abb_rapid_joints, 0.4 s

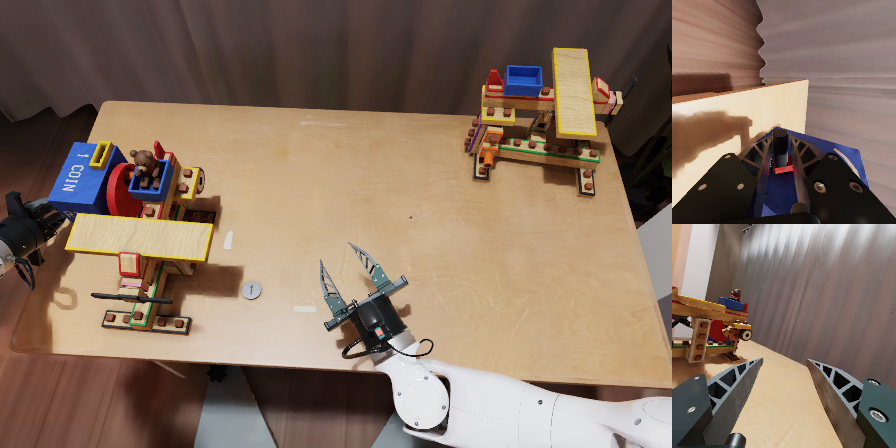R joints -50 -42 -13 -101 20 -30 -52, 408 -29 141, 83 55 12, 51 -82 26, 53. L joints 1 -33 79 -58 151 28 -37, 512 515 65, 85 -17 -49, 50 -1 87, 17. Camera 105 -46 829, 47 3 -88, 7 -100 0
T_ROB_R: MoveAbsJ [-49.9,-41.8,-12.7,-101.0,19.6,-29.8,-52.0], vmax, fine, tool0;
T_ROB_R: g_MoveTo 53.3;
T_ROB_L: MoveAbsJ [1.2,-33.3,79.4,-58.2,151.2,28.2,-36.8], vmax, fine, tool0;
T_ROB_L: g_MoveTo 17.3;

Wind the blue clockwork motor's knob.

T_ROB_R: g_MoveTo 54.0;
T_ROB_L: MoveAbsJ [9.2,-38.2,75.3,-48.4,145.7,31.5,-33.9], vmax, fine, tool0;
T_ROB_L: g_MoveTo 6.1;
